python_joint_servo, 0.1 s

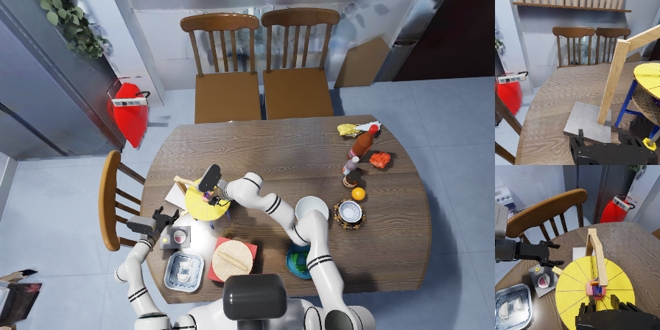R joints 89 110 -91 -57 -129 -86 175, 428 119 267, 25 43 -87, 86 -51 0, 33. L joints 3 -121 60 95 126 63 -130, 417 320 122, 78 -22 -59, -26 -97 3, 64. Camera 71 -10 1302, 42 -1 -91, -5 -100 -2
right.servo_j([1.548, 1.927, -1.597, -0.996, -2.245, -1.506, 3.048])
right.gripper.move(0.033)
left.servo_j([0.045, -2.119, 1.048, 1.659, 2.207, 1.104, -2.276])
left.gripper.move(0.064)

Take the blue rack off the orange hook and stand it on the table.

right.servo_j([1.559, 1.954, -1.608, -0.939, -2.257, -1.459, 3.027])
right.gripper.move(0.032)
